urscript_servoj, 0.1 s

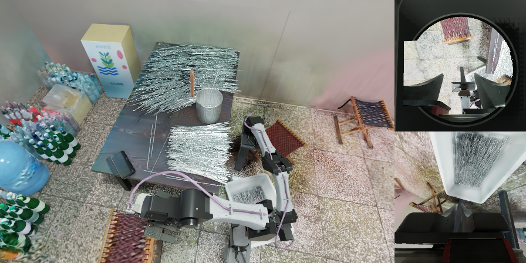R joints 112 174 138 -66 -13 -11, -193 80 318, -14 -27 -95, 83 49 -26, 14. L joints 10 86 111 -87 6 9, 281 348 805, 49 -2 -87, -1 -100 2, 87. Camera 148 500 1594, 12 -56 -82, -98 -21 0
servoj([1.9532, 3.0377, 2.4170, -1.1514, -0.2280, -0.1930]) # right
rq_move(213) # right
servoj([0.1767, 1.5001, 1.9372, -1.5107, 0.1053, 0.1538]) # left
rq_move(0) # left

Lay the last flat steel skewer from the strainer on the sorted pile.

servoj([1.9507, 3.0293, 2.4048, -1.1435, -0.2291, -0.1866]) # right
rq_move(212) # right
